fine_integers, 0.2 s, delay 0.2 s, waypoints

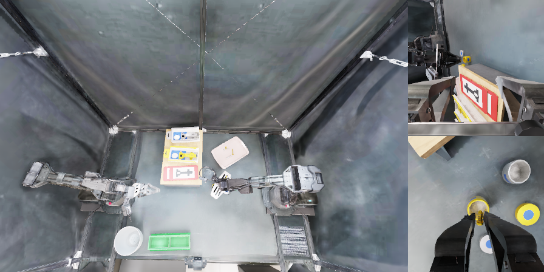R 50 -94 57, 17 24 -96, 84 -55 1, 8. L -6 222 179, 0 -81 -58, 0 58 -81, 62. Camera -164 1 1135, 44 -2 -90, 1 -100 3
5037,-9371,5686,-26235,-14246,-3969,824,-645,22198,17862,-74,27927,-14371,6200

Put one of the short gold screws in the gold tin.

5032,-8971,4686,-26187,-14217,-4000,0,-687,22167,17846,37,27957,-14343,6238
